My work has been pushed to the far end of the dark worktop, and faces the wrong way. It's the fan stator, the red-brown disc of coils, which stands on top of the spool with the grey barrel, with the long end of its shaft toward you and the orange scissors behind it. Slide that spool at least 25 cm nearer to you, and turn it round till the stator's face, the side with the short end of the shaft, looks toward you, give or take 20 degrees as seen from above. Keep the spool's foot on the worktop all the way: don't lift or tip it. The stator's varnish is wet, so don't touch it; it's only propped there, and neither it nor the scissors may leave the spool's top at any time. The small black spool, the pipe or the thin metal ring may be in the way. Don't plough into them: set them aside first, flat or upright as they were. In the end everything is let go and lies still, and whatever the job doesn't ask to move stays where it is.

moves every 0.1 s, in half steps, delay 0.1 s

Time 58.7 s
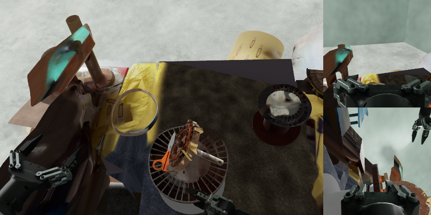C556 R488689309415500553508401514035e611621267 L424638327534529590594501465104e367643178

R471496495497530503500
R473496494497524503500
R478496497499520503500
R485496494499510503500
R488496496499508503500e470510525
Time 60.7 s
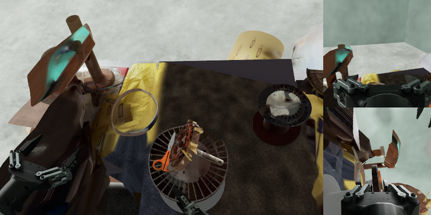C556 R480689310441501580514402511020e587633284 L424638327534529590594501465104e367643178

R500496500501500502485
R499496498501498502485
R500496494501494502485
R502496487501490502490e518490492
R501496483500488500490e525488487
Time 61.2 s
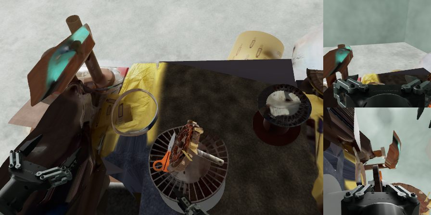C556 R480690309439500579514402511015e587631284 L424638327534529590594501465104e367643178

R501498477500484500490
R501498470499480503490
R503498465498474501490
R503498465500472500490e532460483
R509498472500472500490e540464476
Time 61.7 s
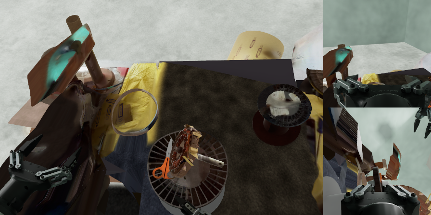C556 R481690304426500568512402513015e591624282 L424638327534529590594501465104e367643178

R513498477500474500490
R518498484500474500490
R521498489500474500490e523456482
R526498496502474499490e530460475
R530498502502474499490
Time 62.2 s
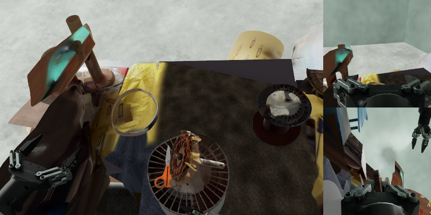C556 R485689298412500547509402517015e597614278 L424638327534529590594501465104e367643178

R535498509502474499490
R536498513502476499490
R537498517504476499490e518480484
R536498520504476499490e521488480
R537498523502478499490
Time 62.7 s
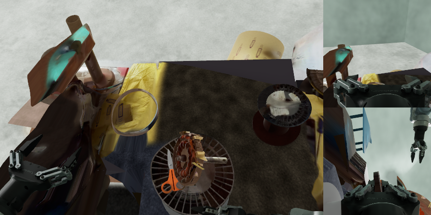C556 R492689297403500524505402519015e600606275 L424638327534529590594501465104e367643178

R536498526502478499490
R536498526504478499490
R536498526504478499490e514512491
R535498528502476499490e520522489
R531498530503480501490
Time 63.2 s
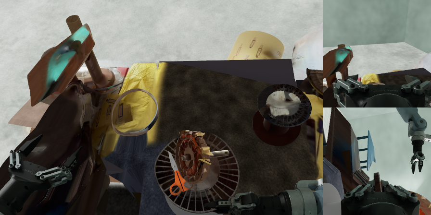C556 R500689299400501500499402519015e601606275 L424638327534529590594501465104e367643178

R520498527503490501490
R517498524503492501490
R517498520502490499490e509518497
R515498520500492500490e513520494
R513496519501494502490
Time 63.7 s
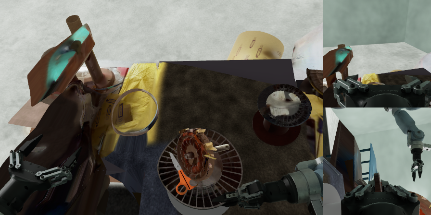C556 R505689301401501486497402518015e601610275 L424638327534529590594501465104e367643178

R510498518501496502490
R510498518500496500490
R510498516500494500490e502514499
R510498516502494499490e504516499
R507496515
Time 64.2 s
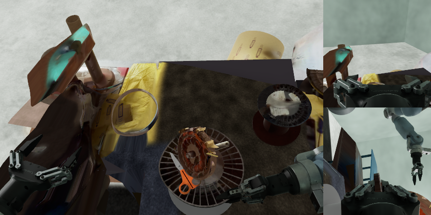C556 R507689303402501478495402518015e601613276 L424638327534529590594501465104e367643178

R504498511
R504496511
R504496511
R504498511
R504498511
R504496511
R501496510
R501498510501502502521
R504498511501502502521
R503498508500502500518
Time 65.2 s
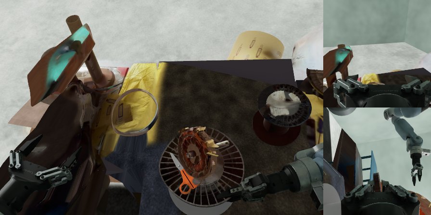C556 R508689304402500478496402518023e601614275 L424638327534529590594501465104e367643178

R499504498499500498506
R499506498
R501506497
R501506497
R499504496499508498500
R494502496500516500500
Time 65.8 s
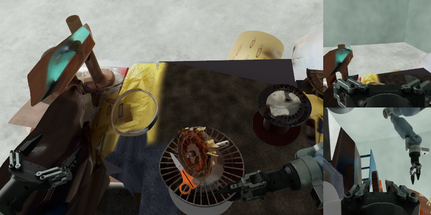C556 R508689305402500480496402518035e602614275 L424638327534529590594501465104e367643178

R491498492501526502500
R486496490500534500500
R487494485498536501500
R484492484497536503500
R483494487499536503500
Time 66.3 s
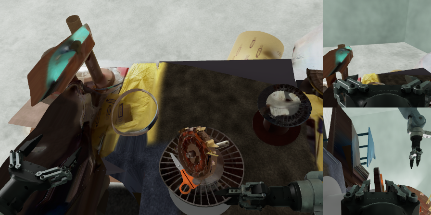C556 R506690305400501507500402517035e611611266 L424638327534529590594501465104e367643178

R483494487499536503500
R484492489499536503500e539518453
R484494489497536503500e534526457
R482494491497536503500
R480494492499536503500
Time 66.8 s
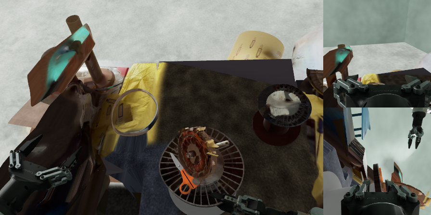C556 R504690304409501540506401516035e619615256 L424638327534529590594501465104e367643178

R482496491499536503500
R482496491497536503500
R483496493497534503500
R481494494499530503500
R484496495499522503500
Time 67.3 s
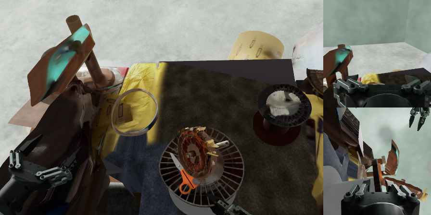C556 R501690305427501568511401513035e620625255 L424638327534529590594501465104e367643178

R486496496499520503500
R489498499499524503500
R486496496499522503500e467552532
R490498495499512503500e474526528
R492496494
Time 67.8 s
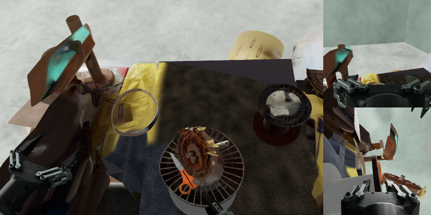C556 R499689305442500581514402511035e616637259 L424638327534529590594501465104e367643178

hold
hold
hold
R499500498500500500465
R499500498500500500465
R500500500500500500475
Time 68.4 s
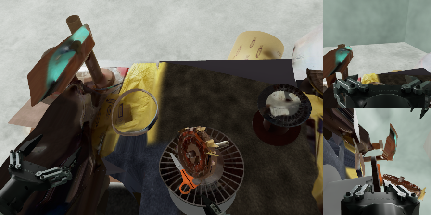C556 R498689304442500582514402511020e614638260 L424638327534529590594501465104e367643178

R498496501501500502486e492492513
R502496499501496502486e492482515
R504496501500494500485
R511498501502490499490
R515498501502488499490
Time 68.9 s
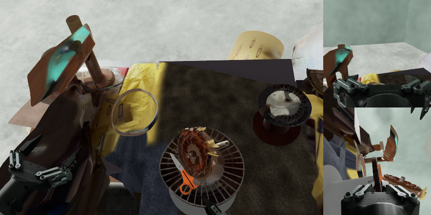C556 R499690304440501580514402512015e614634262 L424638327534529590594501465104e367643178

R520498504502486499490
R525498506500484500490e511442494
R530498509502480499490e511434490
R535498511504478499490
R539498514504478499490
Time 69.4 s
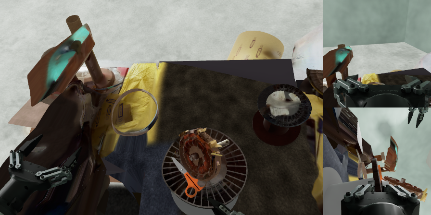C556 R503689303427500568513402514015e617622260 L424638327534529590594501465104e367643178

R540498518501478497490
R541498520501478497490
R539498523504478499490
R538498525504478499490
R537498528504478499490
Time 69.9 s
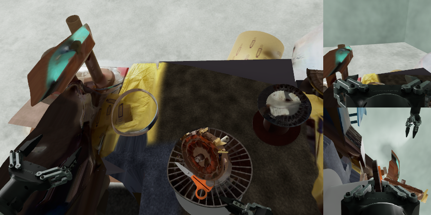C556 R510689304413500549510402517015e618611257 L424638327534529590594501465104e367643178

R536498532504478499490
R534498533504480499490e494490506
R532498538504480499490e494498506
R530498540502480499490
R527498544502478499490
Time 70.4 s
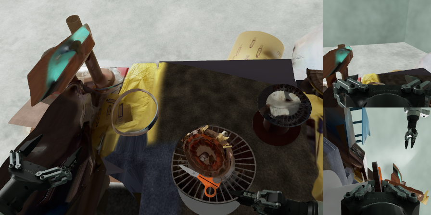C556 R516689307404500528506402519015e616608259 L424638327534529590594501465104e367643178

R525498544504478499490
R525498544504480499490e486520520
R523498543502482499490e491524516
R518496534502490499490
R513498532502492499490
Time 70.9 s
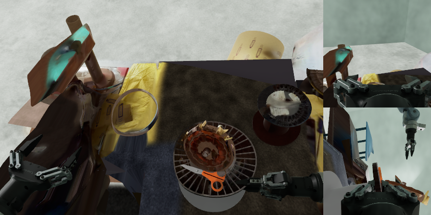C556 R521689313400500507501402519015e612611265 L424638327534529590594501465104e367643178

R511496528503492501490
R511498528503492501490e493520511
R511498526502494499490e497520505
R508496523500496500490
R508496523500496500490
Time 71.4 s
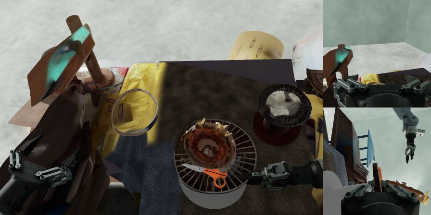C556 R522689316400500498499402519015e609615268 L424638327534529590594501465104e367643178

R508496523503496501490
R508496523503494501490
R506496519
R503498516
R502496512
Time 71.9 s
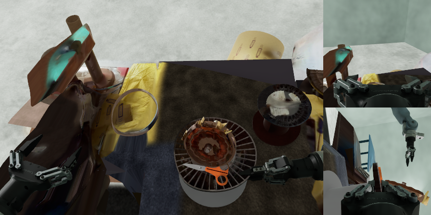C556 R524689318400500492498402518015e607617271 L424638327534529590594501465104e367643178

R501496510
R501496510
R501496510
R501496510
R501496510
R501496510500504500535
R501496510500504500535
R503496508500502500530
R501498504500500500511
hold
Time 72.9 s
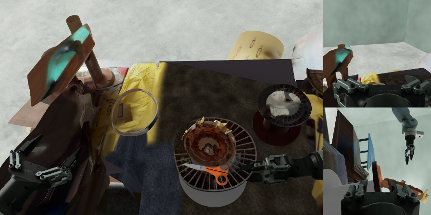C556 R524689319400500494499402518048e607617270 L424638327534529590594501465104e367643178

hold
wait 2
R496500480500502500500
R493500460500504500500
R489498436499506503500
R486494427499508503500
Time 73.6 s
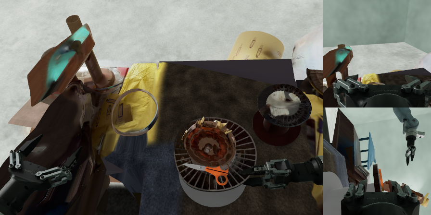C556 R523689315400501496499402518049e610615267 L424638327534529590594501465104e367643178

R485492429498508501500e544484447
R495462434498512501500e554468423
R502432438499518503500
R509408446501522504500
R509402453501522504500
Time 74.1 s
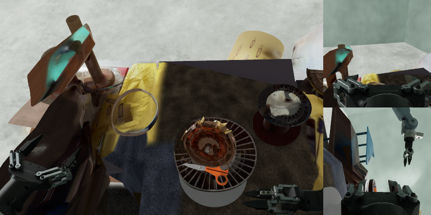C556 R524682300400502509500402518049e622608249 L424638327534529590594501465104e367643178

R504434473501512504500e524466422
R493472485e501482485
R495496497
hold
hold
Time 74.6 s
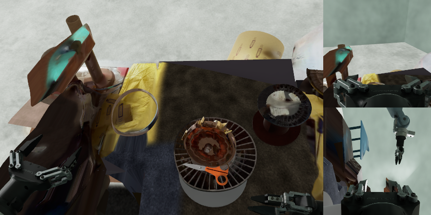C556 R525672295401500516503402518049e628602234 L424638327534529590594501465104e367643178

hold
hold
hold
hold
hold
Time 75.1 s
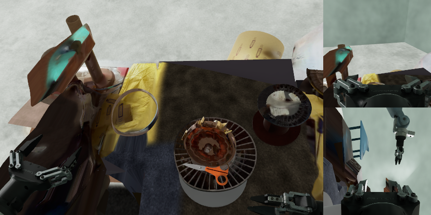C556 R525672295401500516503402518049e628602234 L424638327534529590594501465104e367643178

hold
hold
hold
hold
hold
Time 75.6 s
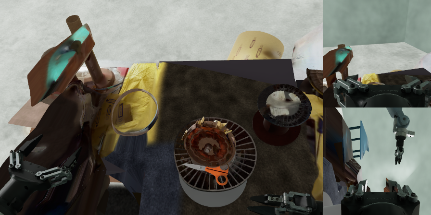C556 R525671295401500516503402518049e628602234 L424638327534529590594501465104e367643178

done
